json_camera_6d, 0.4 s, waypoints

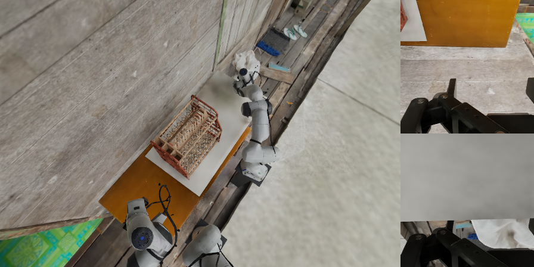R 446 -515 1932, 26 1 97, -80 -55 22, 88. L -322 369 936, -39 8 92, -58 76 -30, 84. Camera 1576, 0 -37 -93
{"right": {"position": [0.446, -0.515, 1.932], "rotation": [-0.536, 0.833, 0.137, -0.804, -0.554, 0.217], "gripper": 0.088}, "left": {"position": [-0.322, 0.369, 0.936], "rotation": [0.720, 0.647, 0.250, -0.576, 0.759, -0.305], "gripper": 0.084}}

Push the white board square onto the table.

{"right": {"position": [0.446, -0.515, 1.932], "rotation": [-0.530, 0.837, 0.137, -0.809, -0.547, 0.214], "gripper": 0.088}, "left": {"position": [-0.322, 0.368, 0.934], "rotation": [0.724, 0.642, 0.252, -0.571, 0.763, -0.304], "gripper": 0.085}}
